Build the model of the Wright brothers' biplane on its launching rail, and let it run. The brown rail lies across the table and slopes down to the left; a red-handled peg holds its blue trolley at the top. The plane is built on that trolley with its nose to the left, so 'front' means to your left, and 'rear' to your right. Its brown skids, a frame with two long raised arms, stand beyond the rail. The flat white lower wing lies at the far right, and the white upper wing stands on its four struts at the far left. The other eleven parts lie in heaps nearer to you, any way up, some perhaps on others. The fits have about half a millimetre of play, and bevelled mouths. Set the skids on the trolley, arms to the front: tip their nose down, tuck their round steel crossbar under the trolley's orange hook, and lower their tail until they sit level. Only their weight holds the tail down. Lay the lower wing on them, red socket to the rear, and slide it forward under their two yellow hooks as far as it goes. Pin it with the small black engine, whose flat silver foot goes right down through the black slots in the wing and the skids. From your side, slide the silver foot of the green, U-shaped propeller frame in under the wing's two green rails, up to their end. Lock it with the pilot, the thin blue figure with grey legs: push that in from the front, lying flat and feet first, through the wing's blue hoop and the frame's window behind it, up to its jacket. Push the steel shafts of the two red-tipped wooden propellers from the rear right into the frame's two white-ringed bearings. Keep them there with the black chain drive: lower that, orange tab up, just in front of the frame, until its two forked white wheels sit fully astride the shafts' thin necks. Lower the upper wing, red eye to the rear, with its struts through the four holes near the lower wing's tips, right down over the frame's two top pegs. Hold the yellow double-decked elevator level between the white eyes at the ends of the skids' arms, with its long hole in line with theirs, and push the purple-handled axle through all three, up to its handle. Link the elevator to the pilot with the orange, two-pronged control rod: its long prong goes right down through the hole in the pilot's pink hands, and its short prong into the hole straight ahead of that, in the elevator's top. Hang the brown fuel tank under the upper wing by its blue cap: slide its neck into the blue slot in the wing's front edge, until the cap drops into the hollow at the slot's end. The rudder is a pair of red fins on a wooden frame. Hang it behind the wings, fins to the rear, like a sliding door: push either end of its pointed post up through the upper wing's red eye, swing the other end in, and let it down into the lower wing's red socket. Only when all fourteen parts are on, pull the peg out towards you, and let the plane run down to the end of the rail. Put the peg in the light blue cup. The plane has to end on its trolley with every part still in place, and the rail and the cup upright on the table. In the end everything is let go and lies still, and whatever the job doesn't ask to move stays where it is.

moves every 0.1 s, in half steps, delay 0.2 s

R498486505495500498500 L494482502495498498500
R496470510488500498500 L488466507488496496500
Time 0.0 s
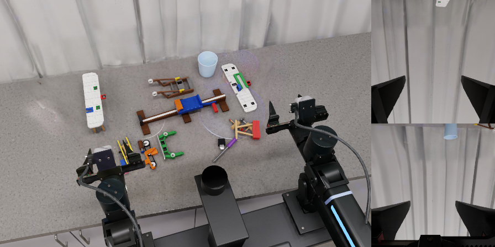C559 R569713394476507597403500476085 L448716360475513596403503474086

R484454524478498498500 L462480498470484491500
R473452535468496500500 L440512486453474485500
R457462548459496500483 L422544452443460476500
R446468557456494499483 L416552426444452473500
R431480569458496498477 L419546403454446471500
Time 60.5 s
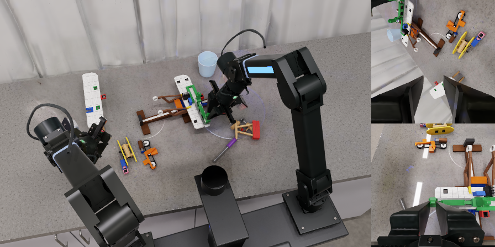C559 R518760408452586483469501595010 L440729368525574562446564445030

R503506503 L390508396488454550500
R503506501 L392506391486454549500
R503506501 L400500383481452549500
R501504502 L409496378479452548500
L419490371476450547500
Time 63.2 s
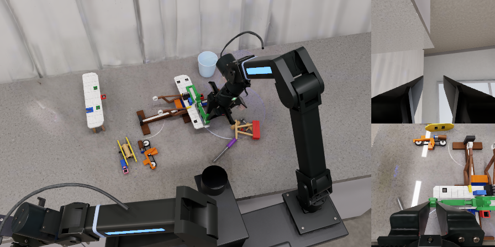C559 R518763409453587484468500595010 L397726302424565503495499400030

R500500511
R500500511
R500500506500500500514
R502500499500500500506
R500500504
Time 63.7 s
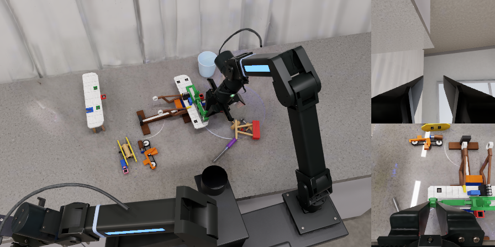C559 R517763412453587484468500595012 L397726302424565503495499400030

R497500510
R497500510
R499502509
R500502511
R500502511
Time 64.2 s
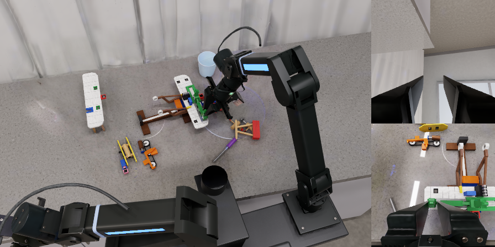C559 R516762414453587485468499595016 L397726302424565503495499400030

R500502511
R500502511
R502502510
R500502511
R498502512
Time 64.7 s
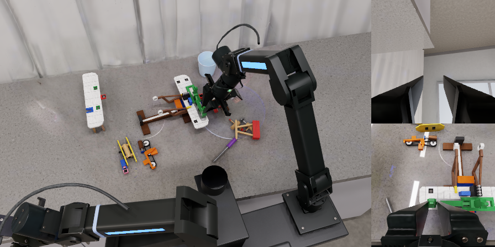C559 R515762417453587485468499595016 L397726302424565503495499400030

R499502509
R500502511
R501502513
R502502510
R501502508
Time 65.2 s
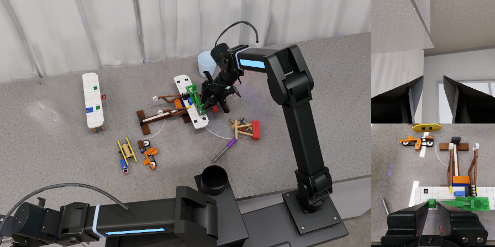C559 R514762420453587485468499595016 L397726302424565503495499400030

R500502511
R500502511
R500504511
R500504511
R502502510
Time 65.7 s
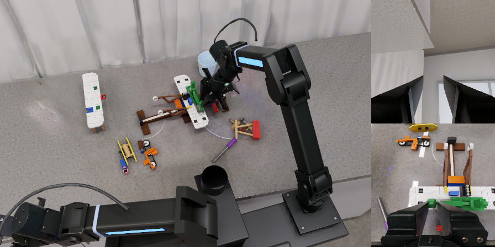C559 R513762423453587485468499595016 L397726302424565503495499400030

R500502511
R500502511
R501504508
R502504510499500498500
R501504513
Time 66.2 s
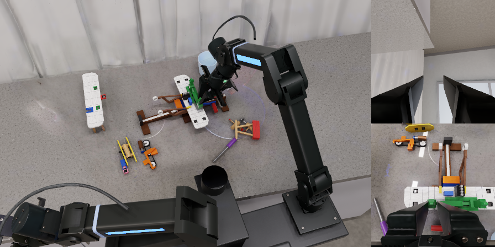C559 R512762426452587485468499595016 L397726302424565503495499400030

R500504511
R502502510502502499500
R501500513
R502500514504502500500
R501502513
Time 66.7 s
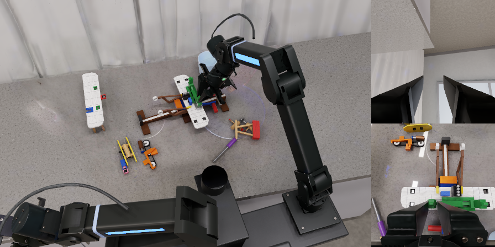C559 R512762427453587484468500595016 L397726302424565503495499400030

R501502513
R503502507
R503504501502500499500
R505504496500500500500
R504502494
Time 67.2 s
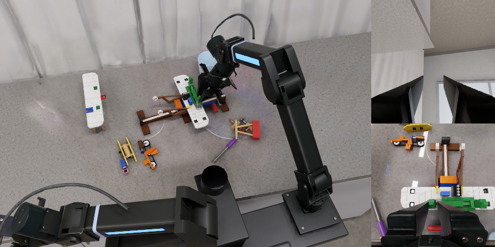C559 R512762427453587484468499595016 L397726302424565503495499400030

R505502496
hold
hold
R504498498
hold
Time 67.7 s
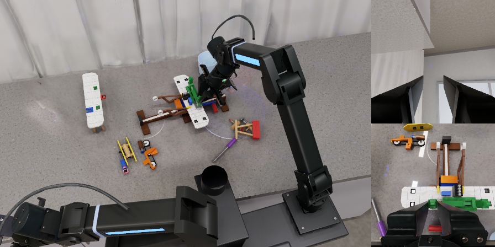C559 R512763427452587485468499595016 L397726302424565503495499400030

hold
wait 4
L507512523501508491500
L514526544500518485500
R510486503 L529542575499530472500
R518472506 L538550593499538466500
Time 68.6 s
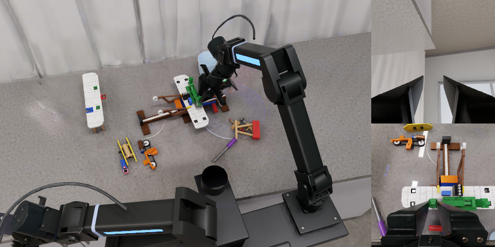C559 R512763427452587485468499595016 L397727304426567505491498400030

R526454511 L552554606495544461500
R531442511504498498500 L561554611490548459500
R554424500521480498500 L567552611485548459500
R572410490537466496500 L572550607481548460500
R589412479550450490500 L577550603477548466500
